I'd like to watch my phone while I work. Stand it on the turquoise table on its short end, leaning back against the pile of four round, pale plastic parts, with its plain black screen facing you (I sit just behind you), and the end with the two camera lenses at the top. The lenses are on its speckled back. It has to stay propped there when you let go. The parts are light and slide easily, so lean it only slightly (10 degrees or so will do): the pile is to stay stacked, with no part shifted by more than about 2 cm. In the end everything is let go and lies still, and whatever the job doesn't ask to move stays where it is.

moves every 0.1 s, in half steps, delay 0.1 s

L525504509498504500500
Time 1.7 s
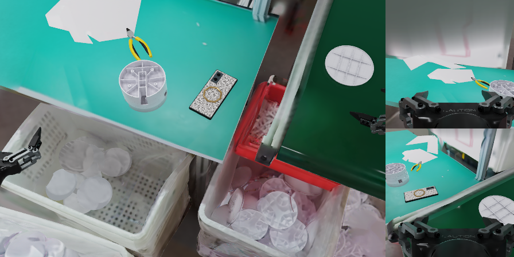C562 R596663353452557567581499559101e648627214 L407664339506526596600500493101e408673181

L551506515496506502500
L566508519496508502500e462470518
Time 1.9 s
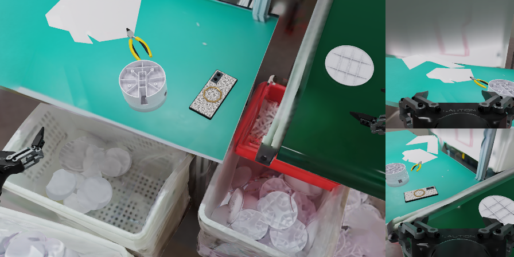C562 R596663353452557567581499559101e648627214 L411665340508527596600500492101e406672182

L572508521496510502500e452460521
L570512521494510503500
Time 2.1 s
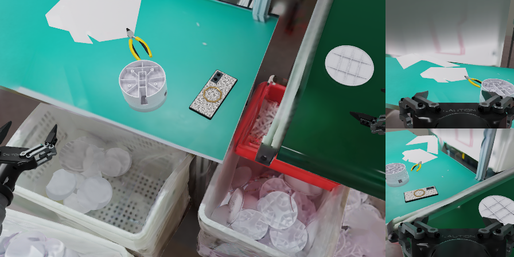C562 R596663353452557567581499559101e648627214 L418666343510529595599501489101e403670185

L570510521494510501500
L570510521496510502500e468478539
